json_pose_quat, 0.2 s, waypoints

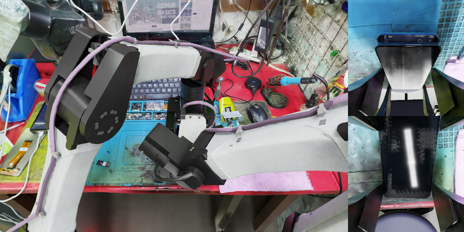R 211 -36 21, 65 -6 -76, -7 -100 1, 75. L 299 -44 38, 8 -1 -100, -8 -100 0, 75. Camera -80 2 558, 67 -1 -75, -1 -100 0
{"right": {"position": [0.211, -0.036, 0.021], "rotation": [0.019, 0.937, -0.032, 0.348], "gripper": 0.075}, "left": {"position": [0.299, -0.044, 0.038], "rotation": [0.002, 0.999, -0.037, 0.038], "gripper": 0.075}}

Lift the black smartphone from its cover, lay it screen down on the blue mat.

{"right": {"position": [0.205, -0.035, 0.015], "rotation": [0.014, 0.943, -0.030, 0.331], "gripper": 0.070}, "left": {"position": [0.305, -0.044, 0.051], "rotation": [0.002, 0.998, -0.037, 0.048], "gripper": 0.056}}
